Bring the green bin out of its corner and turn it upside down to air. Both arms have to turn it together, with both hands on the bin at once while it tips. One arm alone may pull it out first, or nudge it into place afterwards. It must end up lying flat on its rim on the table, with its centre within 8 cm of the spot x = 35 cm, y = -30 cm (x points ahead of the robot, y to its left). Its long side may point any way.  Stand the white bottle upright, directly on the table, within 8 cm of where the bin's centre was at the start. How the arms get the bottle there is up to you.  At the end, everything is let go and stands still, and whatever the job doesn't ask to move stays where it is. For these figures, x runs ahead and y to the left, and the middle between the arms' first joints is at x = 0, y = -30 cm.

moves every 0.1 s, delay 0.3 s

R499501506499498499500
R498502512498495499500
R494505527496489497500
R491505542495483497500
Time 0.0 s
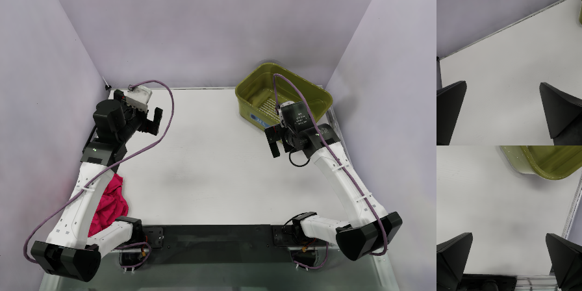C559 R558677356508579561594474522094 L437652376525526593591526468095

R487502560495476497493
R484500572496471497493
R482499576496468497490
R482499575496467497495
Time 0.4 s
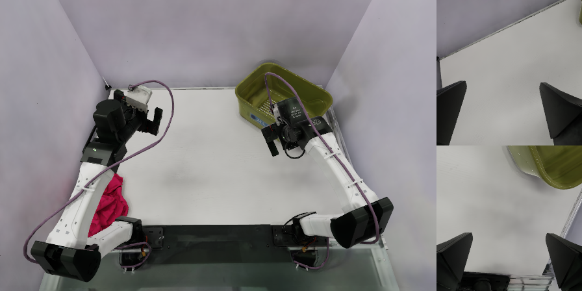C559 R557683363505585552590473535093 L437652376525526593591526468095

R484498564496469497494
R488499551496473497500
R492497527497481498500
R496494511498487499500
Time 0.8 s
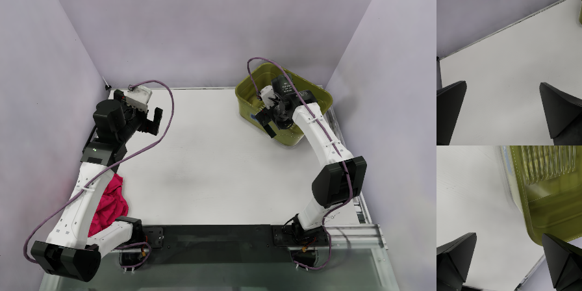C559 R552686388495589545574473562083 L437652376525526593591526468095

R499492500500493501500
R499490500501496501500
R499490502502498502500
R499490502502498502500
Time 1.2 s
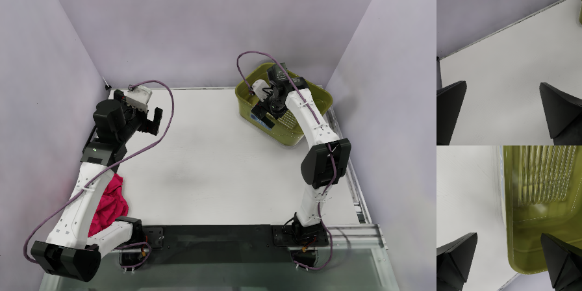C559 R551687392492591540565474571082 L437652376525526593591526468095

R500491502502499502500
R500493502
R500496501
R499497500
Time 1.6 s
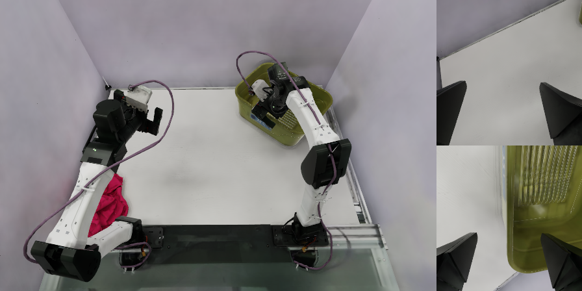C559 R551686393490591541564474572082 L437652376525526593591526468095

hold
hold
hold
R500502501
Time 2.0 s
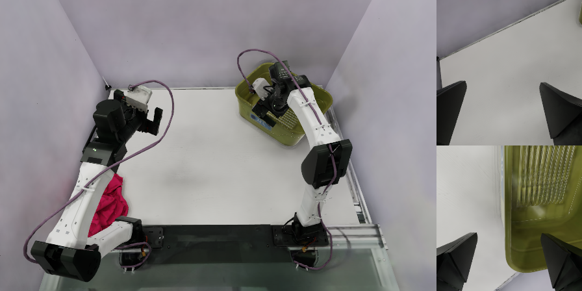C559 R551685393489590541564475572082 L437652376525526593591526468095

R499505503500501500500
R498512507500502500500
R498519511500503500500
R497527515500504500490
R497534517500504500490
R498535514499504499492
R498533513499503499490
R498528512500503499490
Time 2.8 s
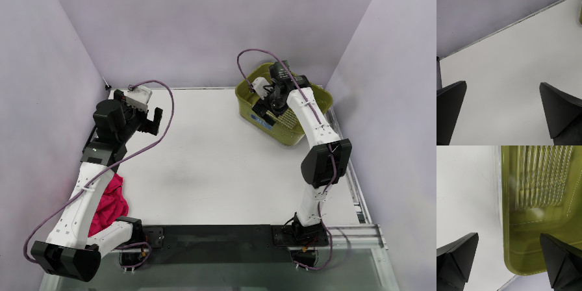C559 R550687395489590543565474571073 L437652376525526593591526468095

R499525511500503499493
R499526509499503499500
R500523507498503499500
R500523506498503499494
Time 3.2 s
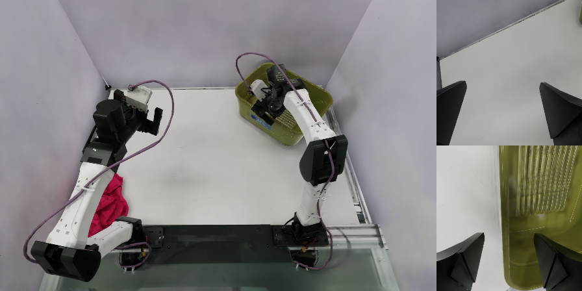C559 R550692398489590543566474571063 L437652376525526593591526468095

R500524506498503499494
R500524506499503499495
R500524505498502498500
R501522504498502498500
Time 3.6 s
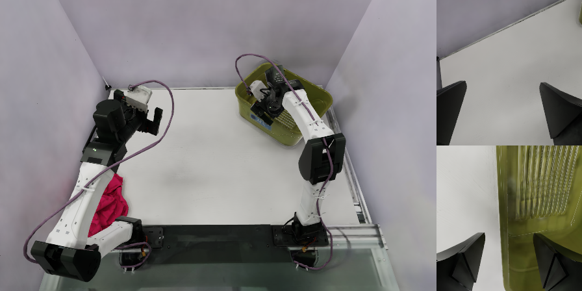C559 R549694399489590543566474571058 L437652376525526593591526468095

R501519503498502498500
R501517503499502498460
R501516502499502498460
R501516502498502498460
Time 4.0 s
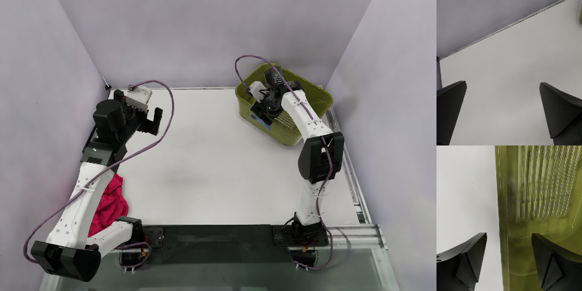C559 R549696400489590543566474571058 L437652376525526593591526468095

R501515501498502499481
R501510502499502499486
R502508502499502499491
R501508502499502499491
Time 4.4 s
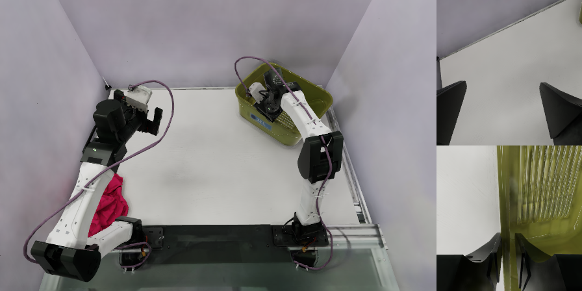C559 R549698400489590542566475571010 L437652376525526593591526468095

R502508502499502499491
R501508502
R502508502
R501508501
R501508501
R501508501
R502508502
R502508502
R502508501
R501508501
R501508501
R501508502
R502508502
R502508502
R497508498499500499491 L503502508501504503500
R492507495499498499491 L505505516503507506500
R482506488499493499491 L510513536507516513490
R472506481499489499491 L513518552513524519490
R457505472499482499491 L515527566521534526482
R445505464497476500491 L516532571528541530489
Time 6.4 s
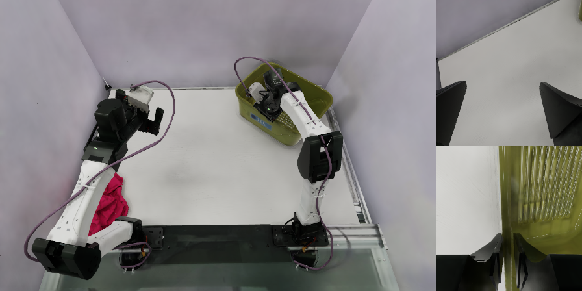C559 R549698400490590543566474570011 L438654379528528592588529464093

R436504458496471501491 L515532564537546532482
R435503456495469502491 L513529555544548533489
R438502456494468502491 L510528537552549532482
R441502456494469502491 L508527524557549530489
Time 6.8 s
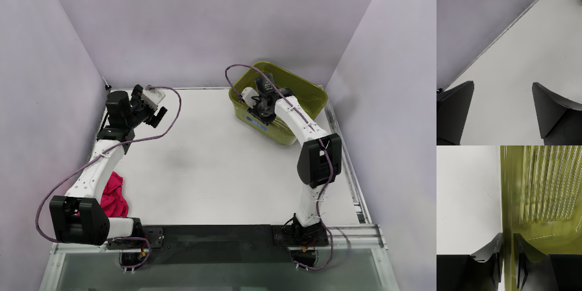C559 R536699394486588545554469578010 L438674403552527581560555443070

R442501458494469502491 L504529505558546527484
R442501457494468501491 L503528491559544524491
R443501459494468501491 L503520480553537520489
R445501461494469501491 L504513475547532516494
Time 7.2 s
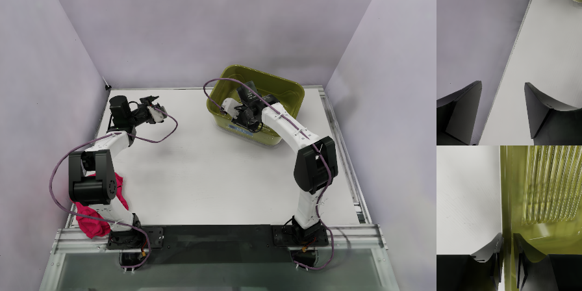C559 R523699387478589541537469588010 L437689413574516565525583451053

R452501467494472501491 L506501477534523510500
R458500472494475501491 L507494483523515506500
R470500478494481500491 L506494488513509503500
R481501482495486500491 L504497491507506502500
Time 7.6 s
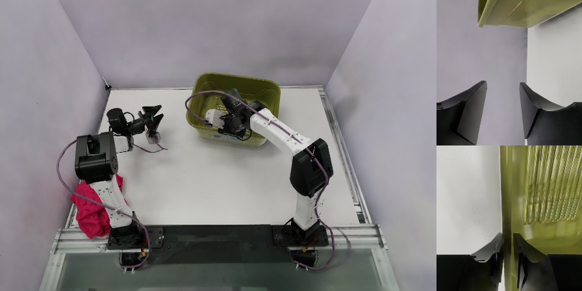C559 R507699379469589533513470594010 L436697409590505544500599488043

R488501484495489500491 L502502493502504501500
R491501485495491500491 L501504495
R492501485495491500491 L500505496
R492501485495491500491 L499505498
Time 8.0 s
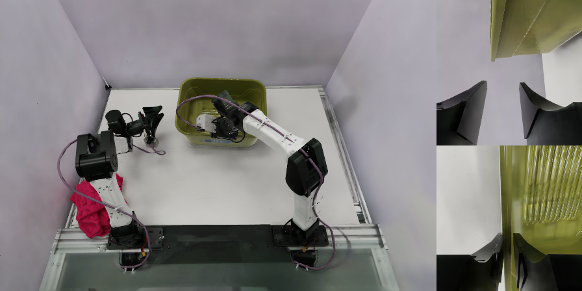C559 R503699377466589530507471595010 L438694408592503539497600497043

R492501486496492500491 L499505499
R494501488496494500491 L499504500
R496501492497497500491 L499503500
R500501496
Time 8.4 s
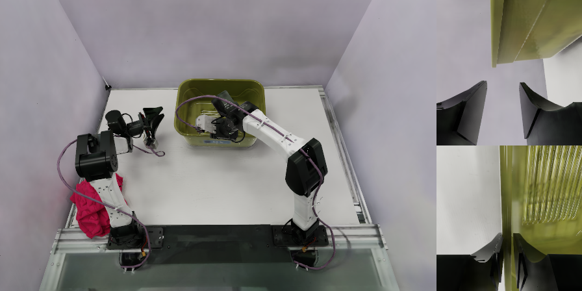C559 R502699376465590527502472596010 L438695407593504538497600498043

R502502499
R503502500
R503502500
R503502500
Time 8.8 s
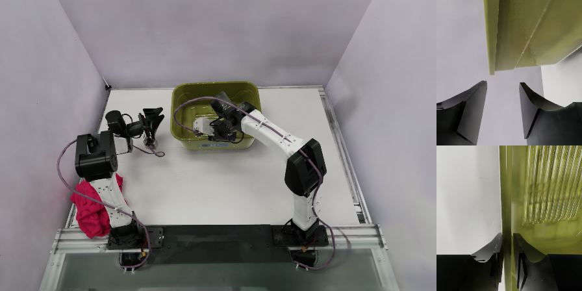C559 R500699374463590524498474597010 L438696407593504538497600496043

R502502500
R502502500
R503502500
R502502500
R502502500
R502502500
R502502500500501500536
R502501501500501500536
R502501501500501500532
R500496504
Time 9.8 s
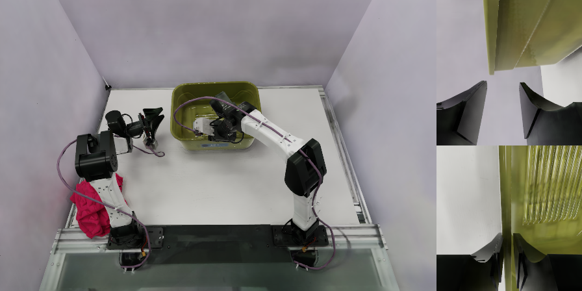C559 R500699374463590523499474597013 L438696407593504538497600496043

R498492506503500502500
R498491507504500502500
R498491506504499502500
R499488506504499502500
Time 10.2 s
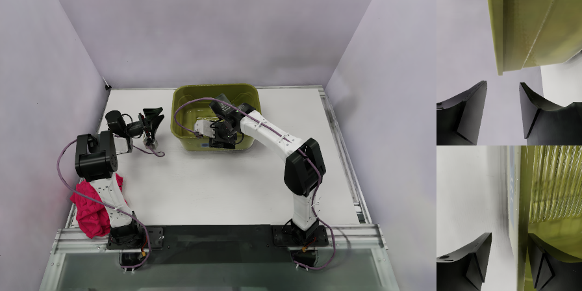C559 R501702372466592521499478597045 L438696407593504538497600496043

R500484505504499502500
R503474502503499502500
R506465499503499502500
R514455498503498503500
R522450496503497504500
R538455502504494510500
R549460508505491515500
R564473514511486523500
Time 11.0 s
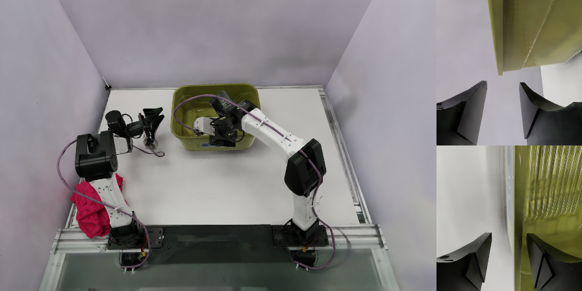C559 R503695372464591521499478597045 L438696407593504538497600496043

R571485517517482529500
R567490517528478532500
R558482520540477533500
R538477528549476529500
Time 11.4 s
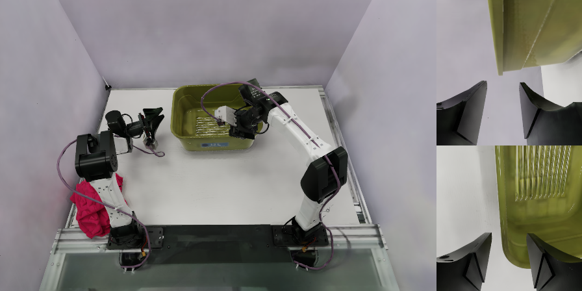C559 R529689375447581524502473596045 L438696407593504538497600496043

R525473536554477525500
R508476549553478518500
R500481557551480513500
R496488558548482509500
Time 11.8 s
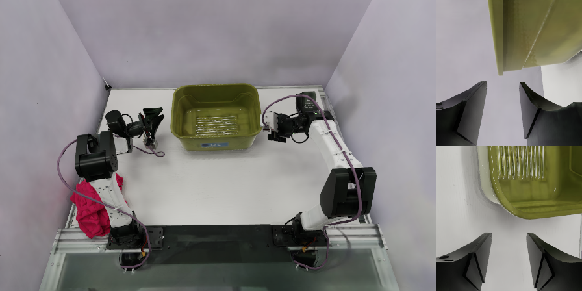C559 R547691381427557538504448585045 L438696407593504538497600496043

R497496555545484508500
R500498543544485506500
R503496536544486504500
R503496523543487502500
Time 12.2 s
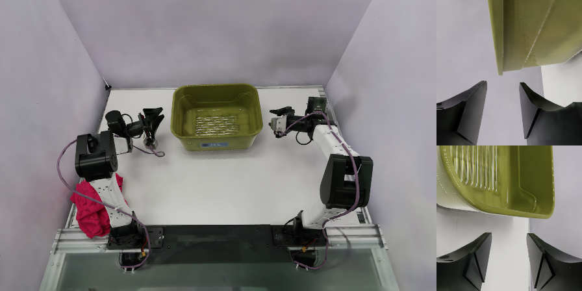C559 R547692396415531543500419559045 L438696407593504538497600496043

R502497515541487501500
R502498505535489499500
R502497500530490498500
R501493497522493498500
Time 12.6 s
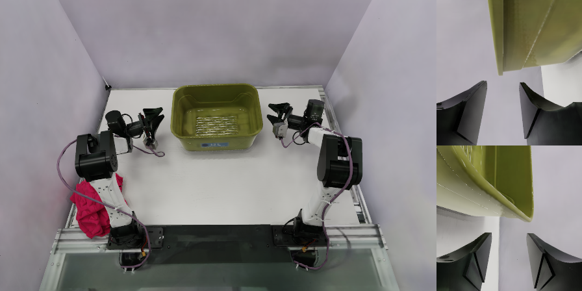C559 R548697406410513542500404530045 L438696407593504538497600496043

R501492497515495499500
R501495497509497499500
R501499497505499500500
R502503498
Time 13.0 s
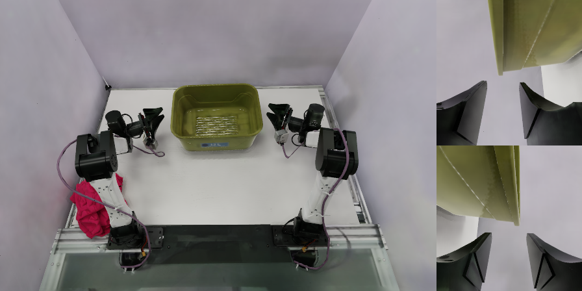C559 R549697407407505537498400508045 L438696407593504538497600496043

R503505498
R503506499
R502504500
R501502500
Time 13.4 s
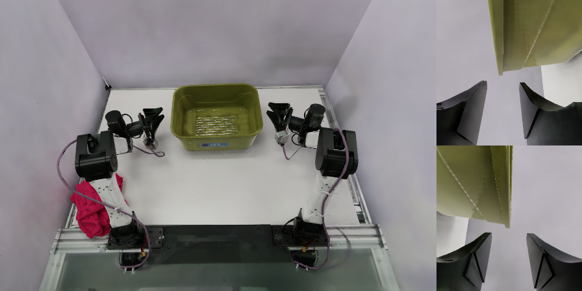C559 R548696407407503535497400502045 L438696407593504538497600496043

hold
hold
R498501502 L502500501
R497500504499499500500 L505499502500501500500
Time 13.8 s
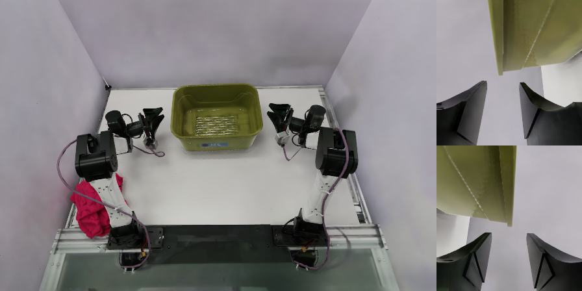C559 R549696407407503536498400502045 L438696407593504538497600496043

R493500509500498500500 L511499504500503500500
R489498514500496499500 L516499507500505500500
R486495518501495499496 L520497509500506500500
R482492517501494499500 L524494510501507500500
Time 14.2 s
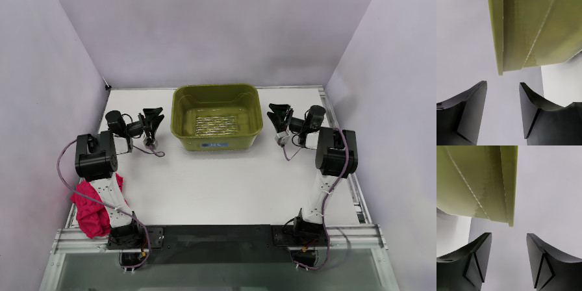C559 R549697407407503536498400504045 L438696407593504538497600496043

R482493511501495499500 L519492508502506500500
R482496506501495500500 L517494506501505500500
R483497504501495500500 L515495505500504500500
R485495504502496500500 L514494504500504500500
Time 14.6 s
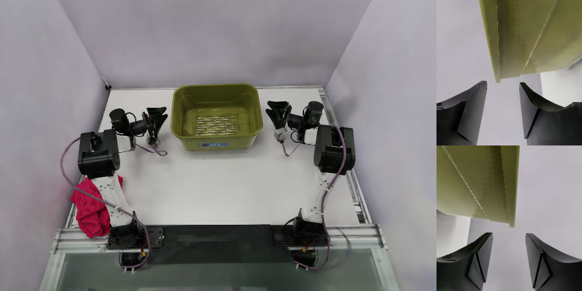C559 R547697412406503533498400504042 L443696408594504533497600496043

R485492504503496499500 L515493504501505500495
R485490504503496499500 L514494504501504500495
R485490504503496499500 L513494504501504500500
R485491503503496500495 L514495503501505500500
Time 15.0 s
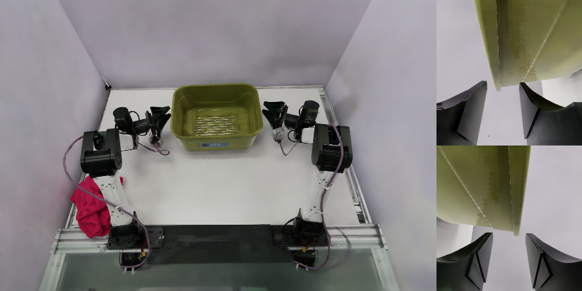C559 R544699411405504530498400506042 L446696409595504531497600496041

R484492502503496500495 L515494503501505500500
R487493502503496500500 L512494503501504500500
R490492503503497499500 L510494502500504500500
R493491504503498499500 L507494502501503500500
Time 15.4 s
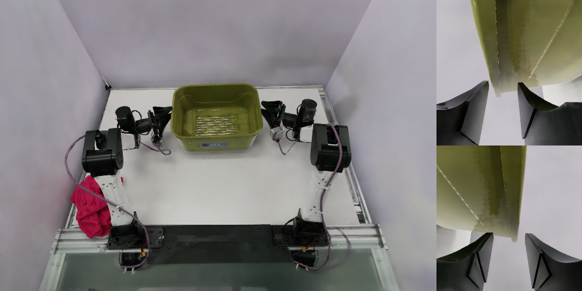C559 R541698412404504528498400506038 L448697409596504529497600496038

R494490504503498499500 L506494502
R494490503503498499463 L506493502501503500462
R493491503503498500463 L506493502501503500462
R494492502503498500476 L506494502501503500476
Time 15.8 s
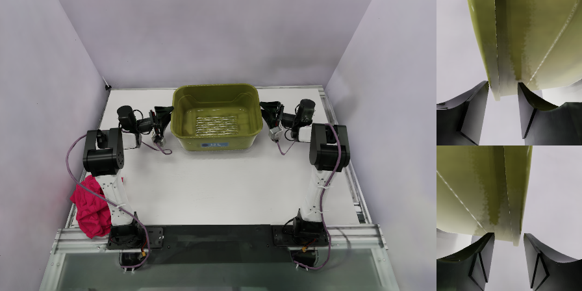C559 R540699412404504527498400506037 L449697409596504529497600495038

R493504498497499500500 L506502498497502499491
R494504498497499500500 L506502498497502499490
R495504498497499500500 L506502498497502499490
R495503498 L505502498497502499490
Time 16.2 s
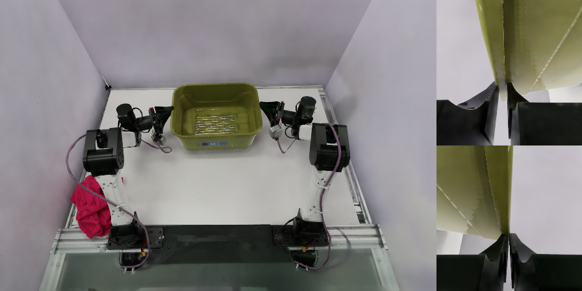C559 R540695413404503527497400500000 L449695411596504528496600499011

R495503498 L505502498497502499490
R495503498 L505502498497502499490
R495503498 L505502497497502499490
R495503498 L505502497497502500490
